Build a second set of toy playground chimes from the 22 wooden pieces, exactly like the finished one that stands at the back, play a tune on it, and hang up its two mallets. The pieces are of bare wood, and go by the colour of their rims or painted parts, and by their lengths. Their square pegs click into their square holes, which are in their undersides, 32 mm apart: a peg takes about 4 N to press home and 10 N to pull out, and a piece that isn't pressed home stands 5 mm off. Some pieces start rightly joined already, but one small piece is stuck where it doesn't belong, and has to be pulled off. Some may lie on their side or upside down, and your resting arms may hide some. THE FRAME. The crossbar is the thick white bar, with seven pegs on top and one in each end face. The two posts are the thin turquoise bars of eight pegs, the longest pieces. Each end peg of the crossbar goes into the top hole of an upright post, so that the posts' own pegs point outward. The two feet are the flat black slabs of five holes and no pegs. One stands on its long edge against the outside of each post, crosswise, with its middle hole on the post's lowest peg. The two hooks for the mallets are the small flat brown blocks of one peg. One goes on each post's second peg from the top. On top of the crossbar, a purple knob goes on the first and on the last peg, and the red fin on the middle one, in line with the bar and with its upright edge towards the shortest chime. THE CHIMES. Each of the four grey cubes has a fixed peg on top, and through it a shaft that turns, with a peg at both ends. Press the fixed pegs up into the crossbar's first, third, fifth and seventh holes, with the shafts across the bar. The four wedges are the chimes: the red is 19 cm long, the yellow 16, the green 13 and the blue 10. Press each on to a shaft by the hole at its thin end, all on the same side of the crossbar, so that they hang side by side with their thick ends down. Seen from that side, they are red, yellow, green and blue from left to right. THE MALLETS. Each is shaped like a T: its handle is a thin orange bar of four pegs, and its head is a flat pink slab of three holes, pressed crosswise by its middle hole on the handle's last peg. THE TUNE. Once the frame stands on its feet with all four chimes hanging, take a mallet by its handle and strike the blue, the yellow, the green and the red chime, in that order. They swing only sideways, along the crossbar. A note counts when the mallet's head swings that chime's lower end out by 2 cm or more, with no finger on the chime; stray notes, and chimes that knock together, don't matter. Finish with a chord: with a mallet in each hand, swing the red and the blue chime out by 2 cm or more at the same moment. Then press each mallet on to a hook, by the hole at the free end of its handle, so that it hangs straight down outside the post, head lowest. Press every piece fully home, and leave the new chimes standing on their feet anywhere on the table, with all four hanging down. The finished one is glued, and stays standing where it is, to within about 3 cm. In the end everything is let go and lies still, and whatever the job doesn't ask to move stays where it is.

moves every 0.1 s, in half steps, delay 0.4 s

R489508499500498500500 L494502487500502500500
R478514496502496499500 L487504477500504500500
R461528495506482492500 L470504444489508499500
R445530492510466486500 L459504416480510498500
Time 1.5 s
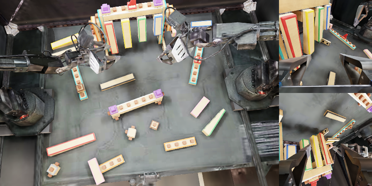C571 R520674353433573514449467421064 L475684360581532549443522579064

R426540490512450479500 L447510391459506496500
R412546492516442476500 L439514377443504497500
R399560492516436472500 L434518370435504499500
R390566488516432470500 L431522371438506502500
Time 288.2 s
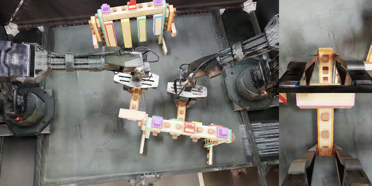C571 R544720316494597475401498516031 L495698323499600504401499515031

R531496492 L527510494
R531498492 L529508493
R531498492 L529508493
R529498491 L525510494
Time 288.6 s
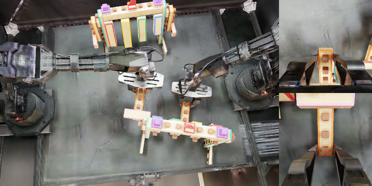C571 R549719316493597475401497516031 L500697323500600504401500514031

R523498493 L524510495
R523498493 L522510495
R523500493 L520510496
R523500493 L521508493
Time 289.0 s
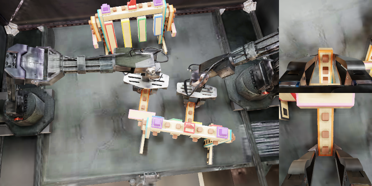C571 R553719316493597475401497515031 L505697322500600504401500514031

R519498492 L516508497
R513498494 L511508495
R509500495 L505508496
R505500496 L505508496
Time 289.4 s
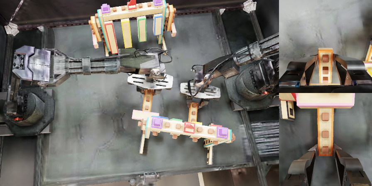C571 R556719315493597475401497515031 L508697322500600504401499514031

R507500496 L503508497
R505500496 L504508499
R505500496 L503506497
L501504497
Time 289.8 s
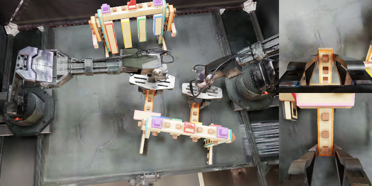C571 R558719315493597475401497515031 L509697322500600504401499514031

hold
hold
hold
hold
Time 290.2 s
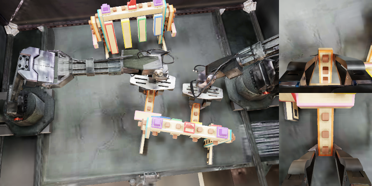C571 R558719315493597475401497515031 L509698321500600504401499514031

R488500502 L480502502
R476502505 L459502509
R440500510 L421496514498500501490
R410500513498500501490 L393486520
R429498516 L420486520
R460498512 L459492517
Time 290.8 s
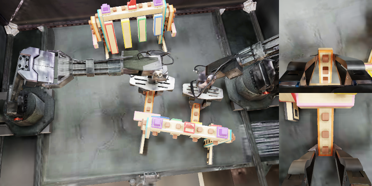C571 R558719314493597475401497515031 L508699321498600504401498514031

R491492524504502499490 L482498510
R504486541506506498490 L490498507
R521470569511512496490 L495492504501508489490
R536456589518516497490 L498494501500516481490
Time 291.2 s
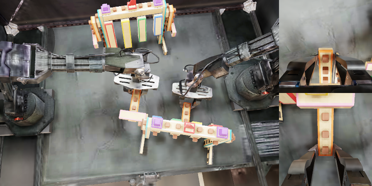C571 R548719316494596474401498516031 L495698322499600504401498514031

R551430591529508499490 L499490490505528463490
R559408582537498503490 L497488482509538453490
R560388546545478516490 L494480468514546443490
R558380518549464523490 L490478455518550438490
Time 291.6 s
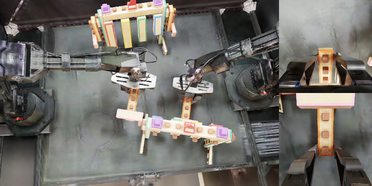C571 R550716322495598479402499519031 L494698323502600504402501518031

R552382480547446529490 L489474443522554437490
R550388459544436533490 L487472439526554435490
R545402444535430537490 L487470437529552437490
R539412436528426537490 L486470435530550436490
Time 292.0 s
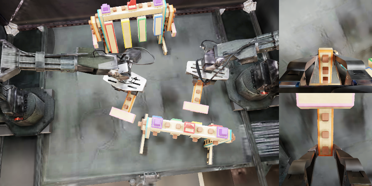C571 R560699333490599500402490516031 L493695321532595506413527540031

R536424428524424537490 L487470431535548437490
R535430422523424535490 L487470431537544436490
R533438410527424533490 L491470430539542436490
R534444400530426535490 L495468430543540434490
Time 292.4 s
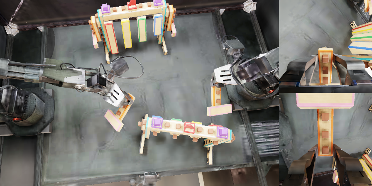C571 R570681325466593514408470474031 L490687311568573504447546571031

R534460393541436538490 L501472437544532438490
R536472386549446543490 L505476442544526440490
R533486389556460552490 L512492452541518450490
R531496390557470556490 L517498461537512457490
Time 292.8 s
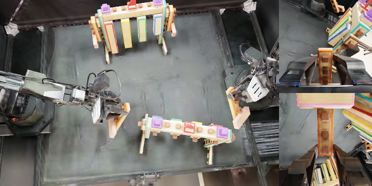C571 R577671312444583504438461432031 L488679300592540496487540591031

R526506400551482557490 L532508473527506471490
R523514407544486555490 L542512479517504482490
R523518418536490549490 L533512486510502491490
R521520425530492543490 L522508489505502496490
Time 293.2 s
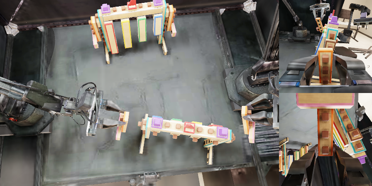C571 R584668294424565505473475407031 L489672290599506488511513599031

R492510452517496528490 L512508492
R463502476507498517490 L508510493
R441494493500500508490 L508510493
R430496505 L508512493
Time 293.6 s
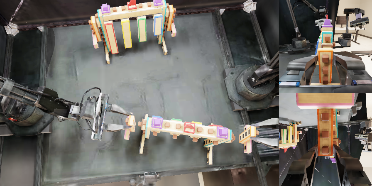C571 R589672279408536512485496401031 L493673288599496487514502599031

R450494507 L506508494
R473492502 L503504495
R491494499 L501500496
R495494497
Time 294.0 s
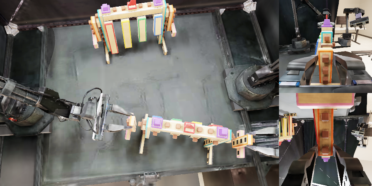C571 R585674274405528512487500401031 L493673288599497486514501599031

R494494500
R496494501
R496496501
hold
